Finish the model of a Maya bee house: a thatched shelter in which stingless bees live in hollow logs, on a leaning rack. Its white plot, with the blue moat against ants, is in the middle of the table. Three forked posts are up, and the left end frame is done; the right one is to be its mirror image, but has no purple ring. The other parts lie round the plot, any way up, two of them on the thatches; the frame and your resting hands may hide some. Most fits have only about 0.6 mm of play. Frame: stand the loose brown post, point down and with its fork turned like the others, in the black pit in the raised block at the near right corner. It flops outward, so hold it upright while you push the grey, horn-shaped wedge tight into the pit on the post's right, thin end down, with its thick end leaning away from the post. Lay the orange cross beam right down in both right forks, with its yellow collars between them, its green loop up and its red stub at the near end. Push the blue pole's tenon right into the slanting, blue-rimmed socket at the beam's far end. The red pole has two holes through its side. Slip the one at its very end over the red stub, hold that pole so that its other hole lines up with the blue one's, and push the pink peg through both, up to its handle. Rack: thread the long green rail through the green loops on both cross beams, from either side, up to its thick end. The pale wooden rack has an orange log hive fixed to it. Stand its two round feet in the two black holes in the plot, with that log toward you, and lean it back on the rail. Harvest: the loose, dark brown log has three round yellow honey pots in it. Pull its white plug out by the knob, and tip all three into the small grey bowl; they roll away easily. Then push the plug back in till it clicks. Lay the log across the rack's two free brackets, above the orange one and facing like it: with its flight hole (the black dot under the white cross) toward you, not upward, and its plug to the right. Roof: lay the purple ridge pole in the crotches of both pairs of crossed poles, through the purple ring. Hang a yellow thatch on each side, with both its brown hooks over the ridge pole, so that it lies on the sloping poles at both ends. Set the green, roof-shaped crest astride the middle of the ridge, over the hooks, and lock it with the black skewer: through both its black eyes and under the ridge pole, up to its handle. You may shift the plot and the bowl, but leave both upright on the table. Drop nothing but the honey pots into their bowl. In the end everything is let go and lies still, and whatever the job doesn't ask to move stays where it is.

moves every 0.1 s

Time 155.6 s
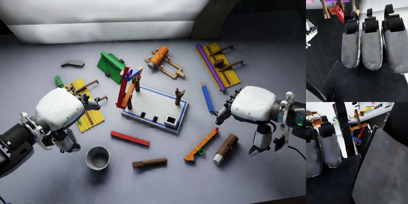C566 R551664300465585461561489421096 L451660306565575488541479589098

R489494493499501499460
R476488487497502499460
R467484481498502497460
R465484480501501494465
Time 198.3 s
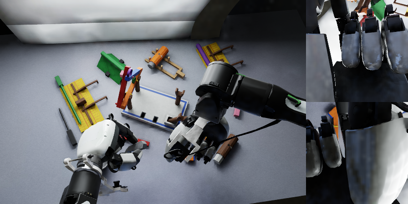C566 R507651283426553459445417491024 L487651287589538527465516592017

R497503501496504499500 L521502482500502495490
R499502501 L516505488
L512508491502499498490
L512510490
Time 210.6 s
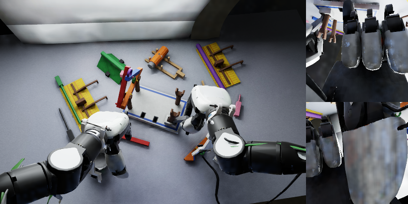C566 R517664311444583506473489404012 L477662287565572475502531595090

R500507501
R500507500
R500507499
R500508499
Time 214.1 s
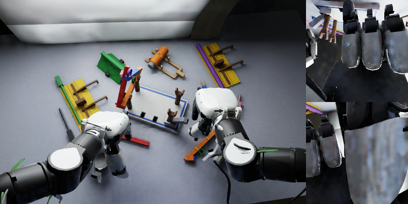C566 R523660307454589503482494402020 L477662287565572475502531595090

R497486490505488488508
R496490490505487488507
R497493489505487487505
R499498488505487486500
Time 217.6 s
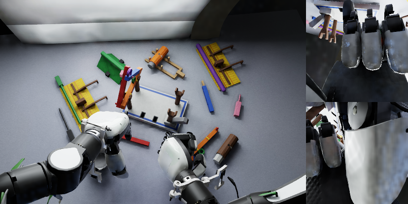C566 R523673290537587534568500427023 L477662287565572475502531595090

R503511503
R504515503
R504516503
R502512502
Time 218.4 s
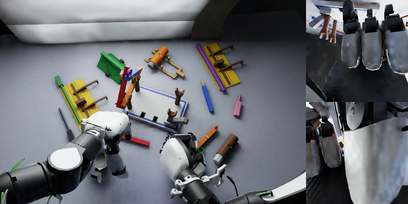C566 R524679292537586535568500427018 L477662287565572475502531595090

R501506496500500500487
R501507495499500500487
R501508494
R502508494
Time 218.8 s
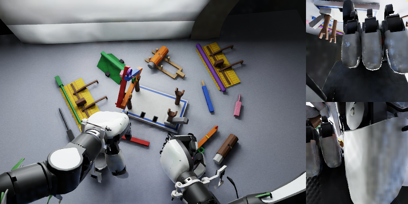C566 R524679292537585537568502427018 L477662287565572475502531595090

R502508495
R500498499497500500490
R499489504497500500490
R499481504
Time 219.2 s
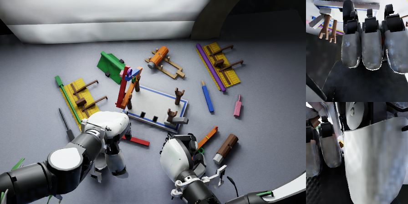C566 R525679291538586534568499427018 L477662287565572475502531595090

R500474504
R500481503
R501491501
R501498500
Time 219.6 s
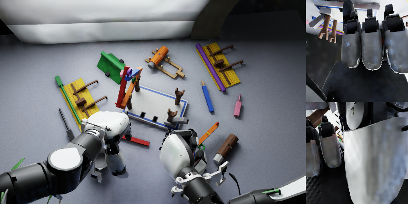C566 R524673292537586535568500427018 L477662287565572475502531595090

hold
hold
hold
R496492502496503505490 L502492500498494495460
R492484503492505510490 L503484501496488491460
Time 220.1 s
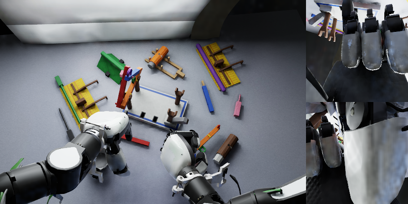C566 R524673291535589528566498425018 L478660287569568477499533594074

R491476509491507512490 L501480502495486489460
R493472512491508512490 L501479503495485489466
R498473513490510512490 L501479503494484489478
R500474513490511511490 L502479502494484488490
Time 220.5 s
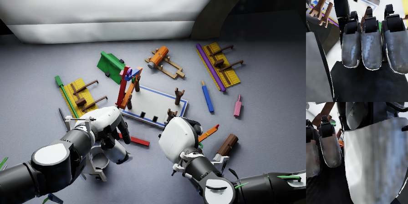C566 R521665293523597509557494418018 L480652288583554488486541590032

R502477515491512510490 L502479501494485488500
R502478516491512510490 L502479502495485489500
R502480514490512510490 L503479502495485488500
R502481515490512511490 L503479502494485488500
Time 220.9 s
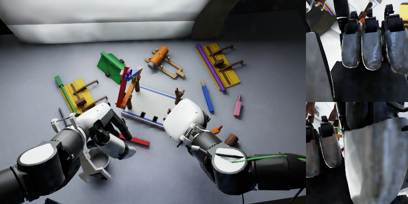C566 R521658295510599489545486412018 L482644289592539502476551583032

R500482514491512511490 L502479502494485489500
R500482513491512511490 L503479502495485488500
R498482511490511512490 L503479502495485488500
R497482511490511513490 L503480501494485489500
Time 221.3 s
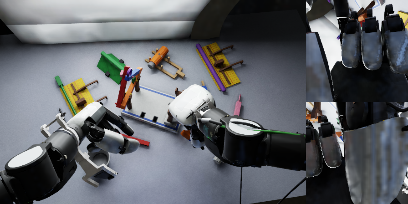C566 R520653298493596473534477409018 L483635290595523520470561573032

R496481512490511513490 L503479502494485489500
R496481511490511513490 L503480501494485488500
R495481511491511513490 L503480501494485488500
R495481510491511513490 L503481500494486489500
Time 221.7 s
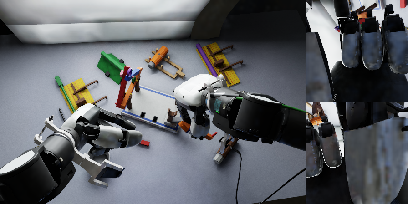C566 R518646299472588460526467409018 L485627291592509538467572561032

R495481509490511513490 L503480500494486489500
R495480509490510513490 L503481500494486489500
R494480510490510513490 L503481500494486489500
R494480510490510514490 L504482500494486489500
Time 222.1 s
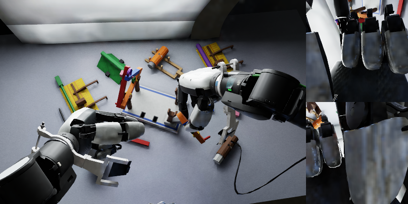C566 R514639301452574452521457412018 L487619292583498556469582549032

R494480510490510513490 L504485500495489491500
R495480510490510513490 L505488499496492493500
R495480510489510513490 L503493499498496496500
R496480510489511513490 L502498498
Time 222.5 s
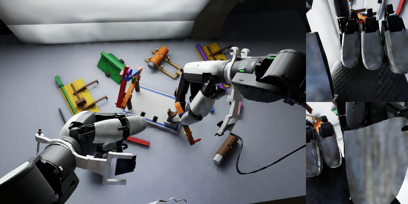C566 R511632303434555449519446418018 L488615293576493564472586542032

R496481511489511513490
R497482511489510513490
R498484510488510512490
R499486510488510511490
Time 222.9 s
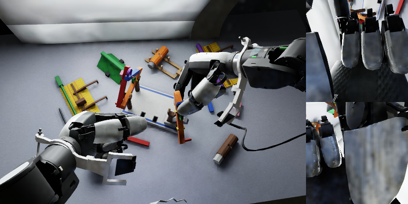C566 R509624306420534451519436426018 L488615292576494564472586542032

R498486510487510511490
R498486510487510511490
R498487511488510510490
R498488511488510510490
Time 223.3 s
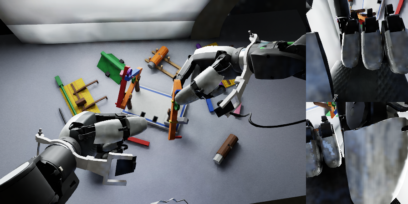C566 R508618309410513458520426436018 L488615292576494564472586542032

R498488510487510511490
R498489510487510511490
R498491510488511510490
R499492510489510509490
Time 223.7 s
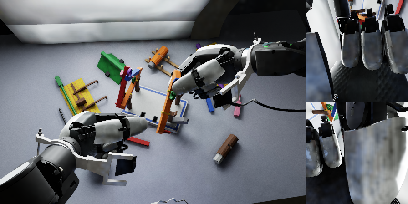C566 R506613312405492470523418447018 L488615292577494564472586542032

R500495506493506506490
R499496505494506505490
R497495505493506506490
R497495504493506507490
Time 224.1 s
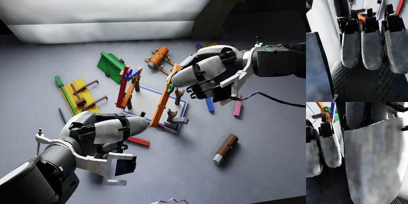C566 R505611314404482480526415453018 L488615292577494564472586542032

R498497502495504504490
R498497502496504504490
R497495503495505505490
R497495503495505505490
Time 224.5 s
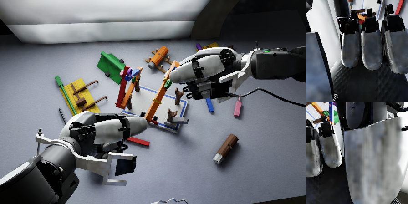C566 R504609315404475487528414458018 L488615292577494564472586542032

R499498501497503503490
hold
hold
hold
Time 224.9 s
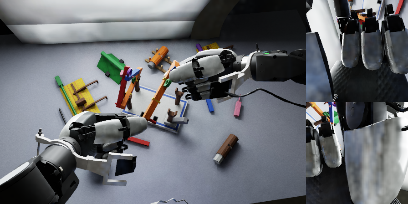C566 R504609315404473490529414459018 L488615292577494564472586542032

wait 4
L503502503
L506503507500499500500
L509503508500499499500
L509503506
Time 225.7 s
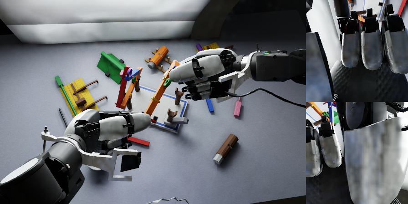C566 R504609315404473490529414459018 L490615294575493565472587542032

L508502504
L507500505
L506499506
L505498506
